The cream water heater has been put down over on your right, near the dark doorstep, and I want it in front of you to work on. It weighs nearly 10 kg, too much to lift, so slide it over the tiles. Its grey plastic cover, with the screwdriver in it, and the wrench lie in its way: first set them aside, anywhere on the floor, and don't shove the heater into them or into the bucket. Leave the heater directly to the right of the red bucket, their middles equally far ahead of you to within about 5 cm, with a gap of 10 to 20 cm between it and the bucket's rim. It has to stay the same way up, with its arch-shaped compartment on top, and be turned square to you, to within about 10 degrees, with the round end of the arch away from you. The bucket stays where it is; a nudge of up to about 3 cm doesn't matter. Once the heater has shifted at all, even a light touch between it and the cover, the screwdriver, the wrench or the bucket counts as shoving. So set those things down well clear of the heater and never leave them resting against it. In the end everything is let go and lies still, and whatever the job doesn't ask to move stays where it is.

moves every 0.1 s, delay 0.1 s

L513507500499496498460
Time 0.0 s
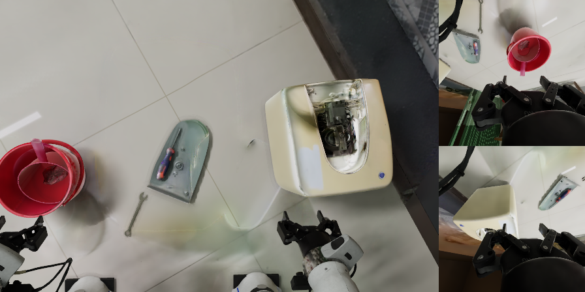C586 R572735215500587549400500500088e556693065 L393735215499587549400498502087e405694064

L526514499498492497460
L533518499497491497460
L531517500498491496466
L531517501498491495476
L532517501498491496487
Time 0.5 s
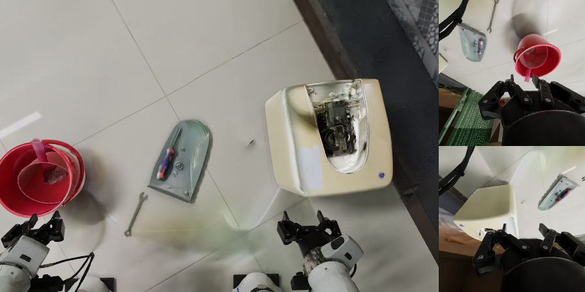C586 R572735215500587549400500500088e556693065 L406742215498589545401504488048e407693065

L531517500497491497500
L531516500497491496500
L531516500498491496500
L531517500498491496500
L531518500498491496500
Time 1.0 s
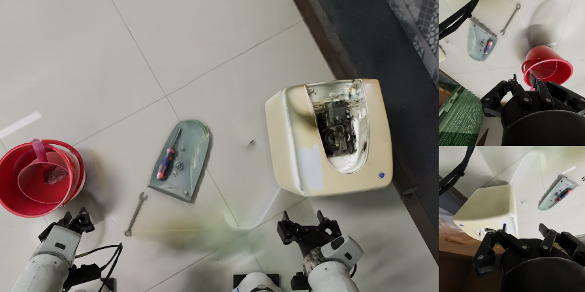C586 R572735215500587549400500500088e556693065 L422751214497591540405510471040e409689069

L531517501498491496500
L530518501497491496500
L531519500497491496500
L530519501498491496500
L528521501498491496500
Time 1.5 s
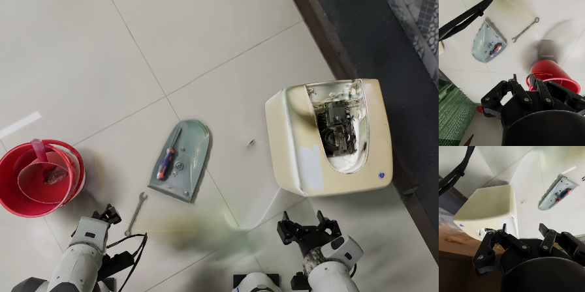C586 R572735215500587549400500500088e556693065 L438761214497593536412515454040e412683076

L527523500497491496500
L527523501497491496500
L525524502498490496500
L523525502498490496500
L523527502498491496500
